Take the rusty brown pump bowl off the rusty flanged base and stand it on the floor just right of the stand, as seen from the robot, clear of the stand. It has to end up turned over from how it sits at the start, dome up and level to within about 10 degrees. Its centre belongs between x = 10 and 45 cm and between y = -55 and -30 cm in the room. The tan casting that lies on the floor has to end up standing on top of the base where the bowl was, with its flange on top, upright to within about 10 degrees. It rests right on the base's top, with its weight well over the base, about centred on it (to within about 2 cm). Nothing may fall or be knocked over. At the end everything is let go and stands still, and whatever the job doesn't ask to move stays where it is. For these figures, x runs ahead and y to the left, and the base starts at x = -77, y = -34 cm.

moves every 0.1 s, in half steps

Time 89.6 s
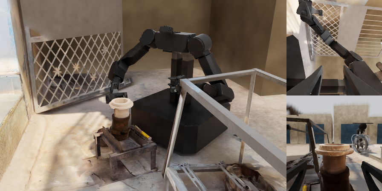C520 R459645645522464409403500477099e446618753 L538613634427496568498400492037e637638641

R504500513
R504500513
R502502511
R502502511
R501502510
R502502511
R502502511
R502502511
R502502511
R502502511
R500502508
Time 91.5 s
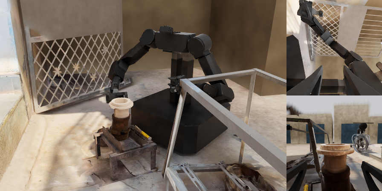C520 R459645646522464409403500476099e446618755 L538613634427496568498400492037e637638641

hold
hold
hold
hold
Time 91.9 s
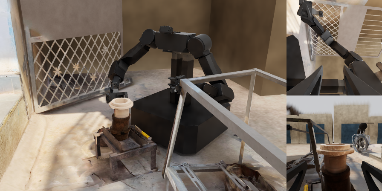C520 R460645646522464409403500476099e446618755 L538613634427496568498400492037e637638641

done
